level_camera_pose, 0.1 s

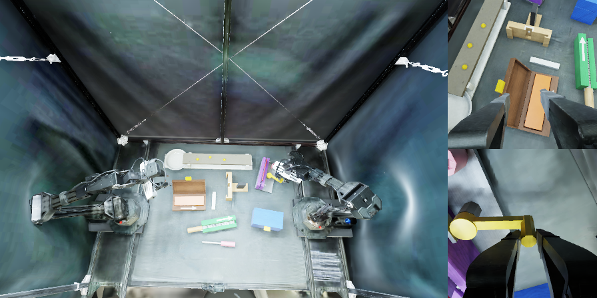R 327 1166 395, 0 100 1, 84 1 -54, 14. L -220 938 316, 72 65 25, 32 1 -95, 30. Camera 1239, 1 90 44, 100 -2 0
R582792349500600501584501446014 L445735329572565525532501405030

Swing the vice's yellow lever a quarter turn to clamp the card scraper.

R580792345500600500574500432000
